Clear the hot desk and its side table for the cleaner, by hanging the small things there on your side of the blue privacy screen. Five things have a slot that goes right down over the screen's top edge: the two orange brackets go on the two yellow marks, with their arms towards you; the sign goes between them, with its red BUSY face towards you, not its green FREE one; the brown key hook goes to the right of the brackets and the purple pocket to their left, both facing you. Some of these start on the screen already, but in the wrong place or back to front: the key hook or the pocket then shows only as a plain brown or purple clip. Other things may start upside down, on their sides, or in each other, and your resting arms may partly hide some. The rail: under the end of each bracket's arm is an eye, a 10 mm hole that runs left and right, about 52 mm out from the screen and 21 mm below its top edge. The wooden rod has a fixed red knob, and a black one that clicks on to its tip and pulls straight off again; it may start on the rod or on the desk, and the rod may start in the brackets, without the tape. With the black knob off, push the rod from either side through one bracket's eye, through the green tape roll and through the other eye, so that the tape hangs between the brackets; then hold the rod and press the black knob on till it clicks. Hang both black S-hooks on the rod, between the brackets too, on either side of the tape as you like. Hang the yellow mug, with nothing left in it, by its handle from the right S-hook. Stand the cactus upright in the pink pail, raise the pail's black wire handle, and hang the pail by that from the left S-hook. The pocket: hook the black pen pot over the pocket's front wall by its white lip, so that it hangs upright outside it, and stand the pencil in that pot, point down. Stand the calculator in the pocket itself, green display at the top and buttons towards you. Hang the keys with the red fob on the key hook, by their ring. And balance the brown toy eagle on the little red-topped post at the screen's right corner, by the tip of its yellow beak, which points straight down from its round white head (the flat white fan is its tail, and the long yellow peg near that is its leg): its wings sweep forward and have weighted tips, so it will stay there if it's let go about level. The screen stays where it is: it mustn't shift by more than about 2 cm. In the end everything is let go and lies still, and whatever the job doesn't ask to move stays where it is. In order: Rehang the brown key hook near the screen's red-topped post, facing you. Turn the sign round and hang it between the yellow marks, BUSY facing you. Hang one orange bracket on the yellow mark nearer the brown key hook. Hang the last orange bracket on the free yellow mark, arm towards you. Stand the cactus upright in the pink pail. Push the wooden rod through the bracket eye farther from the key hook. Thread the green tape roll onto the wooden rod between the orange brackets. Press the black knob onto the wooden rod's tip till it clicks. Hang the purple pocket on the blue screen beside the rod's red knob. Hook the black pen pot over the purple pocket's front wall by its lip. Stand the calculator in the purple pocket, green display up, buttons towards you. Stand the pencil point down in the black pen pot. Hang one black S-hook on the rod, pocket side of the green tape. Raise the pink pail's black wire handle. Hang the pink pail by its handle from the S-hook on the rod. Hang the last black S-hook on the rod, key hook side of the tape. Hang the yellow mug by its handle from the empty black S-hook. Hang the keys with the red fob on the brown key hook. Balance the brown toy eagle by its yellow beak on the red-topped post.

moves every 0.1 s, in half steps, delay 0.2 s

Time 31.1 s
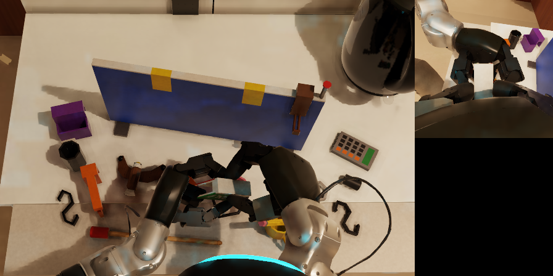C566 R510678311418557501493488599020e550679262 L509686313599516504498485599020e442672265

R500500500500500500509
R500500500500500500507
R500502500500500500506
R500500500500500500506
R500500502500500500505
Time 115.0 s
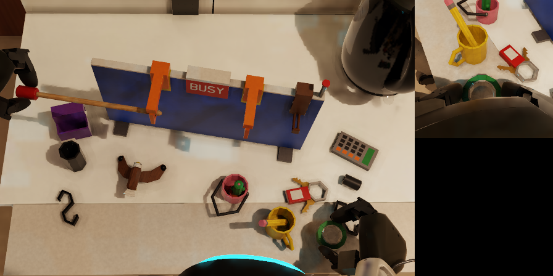C566 R552710301435569531544500590044e562676233 L433675347528594519515476596017e429639276

R506496506
R508496505
R508496505
R506496506
R504498504
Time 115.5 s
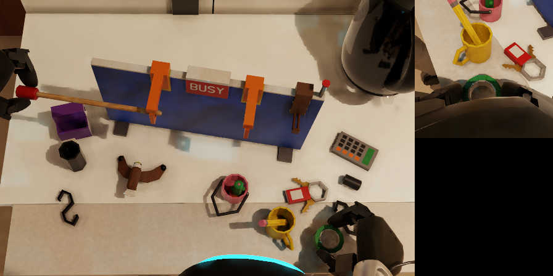C566 R551710301435569531544502590044e563675233 L433675347528594519515476596017e429639276

hold
hold
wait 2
R498470500501502512490
R494438500500504526490
R490412501501504536490
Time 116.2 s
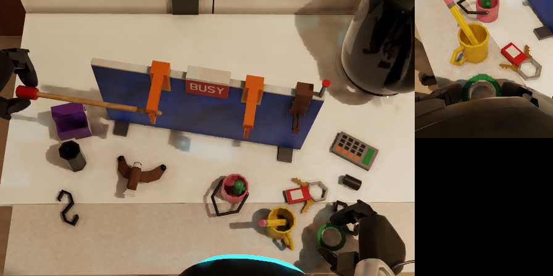C566 R552709301434568532545502589044e564675234 L433675347528594519515476596017e429639276

R488408501501506538490
R488406501501506538490
R490408499499506538490
R492442497498504526490
R496476494497502512490
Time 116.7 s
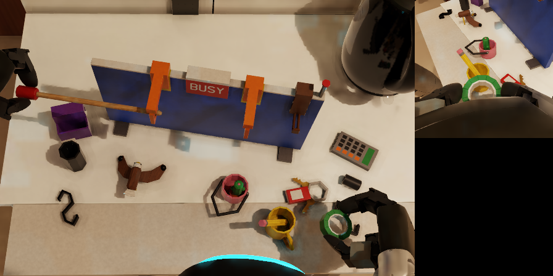C566 R550689303420548536547513587044e565675237 L433675347528594519515476596017e429639276

R498498494
R498498498
hold
hold
R492498501502496502490e500500500
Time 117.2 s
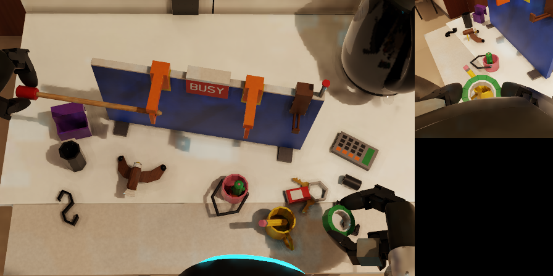C566 R550686302418544537548517586044e566675239 L433675347528594519515476596017e429639276

R478500506504490504490e498502502
R457500511507482510490e495504508
R433502517509474519490e493508513
R411498519512468527490e489508517
R393492518515464537490e487510519
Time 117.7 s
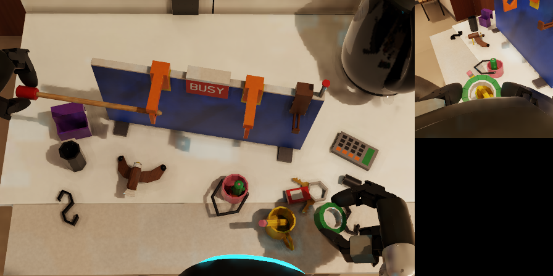C566 R544686304413539531539516591044e565675241 L433675347528594519515476596017e429639276

R379480515516464547490e486510523
R374468511516466557490e484510525
R374454507515470565490e482510527
R380442505511478573490e480510528
R394436504504486580490e478510528
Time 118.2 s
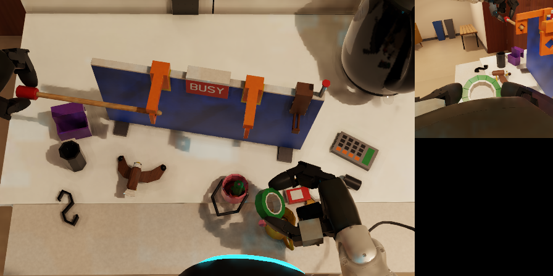C566 R519681308401504511511511599044e562677246 L433675347528594519515476596017e429639276

R414438508494494581490e478508528
R431444515486502579490e478508530
R450458524476510576490e478506530
R464476531465516569490e478504528
R477496536458520561490e480504526
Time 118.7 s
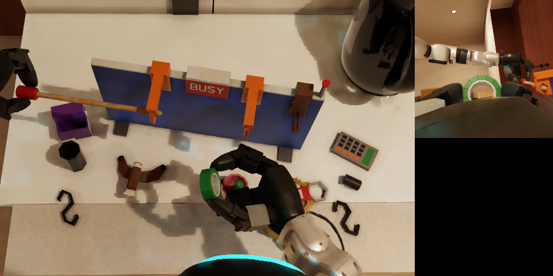C566 R502668311414451511503517598044e558679252 L433675347528594519515476596017e429639276

R483514537454522550490e480502526
R489528535453522540490e482502521
R490536529454520531490e483502519
R494538525462516523490e485500515
R493534517469512516490e489500513
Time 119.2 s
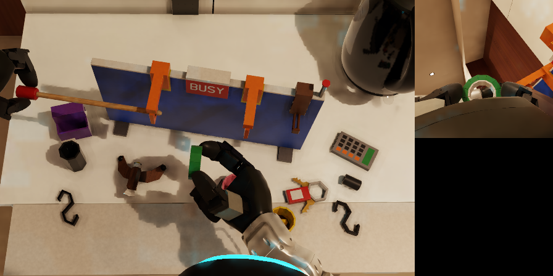C566 R499670318437433540508546589044e555680257 L433675347528594519515476596017e429639276

R495522510481508509490e493500509
R494508504490504505490e494500506
R494500500
R492496499
R492496499
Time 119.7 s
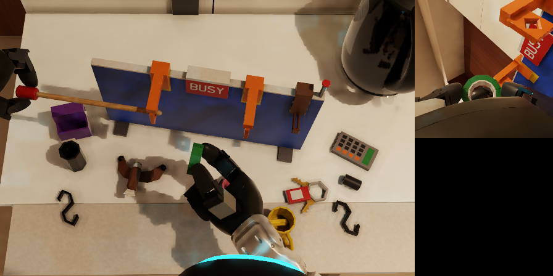C566 R499676321446437556510561578044e553680259 L433675347528594519515476596017e429639276

R492494499
R496496500
hold
hold
hold
